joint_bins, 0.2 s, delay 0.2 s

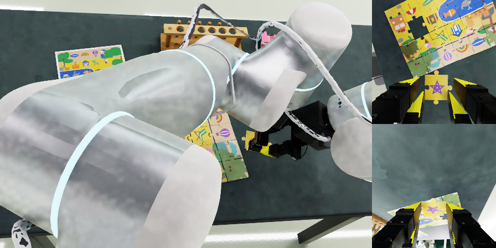R joints 49 -39 -32 128 21 74 105, 531 -135 71, 12 48 -87, -97 24 1, 49. L joints -46 -72 31 82 11 38 -113, 540 -101 84, 0 0 -100, 97 -25 0, 63. Camera 145 206 850, 48 -16 -86, -7 -99 15

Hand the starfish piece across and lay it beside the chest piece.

128 128 128 128 128 128 128 129 129 127 128 128 128 128 128 186
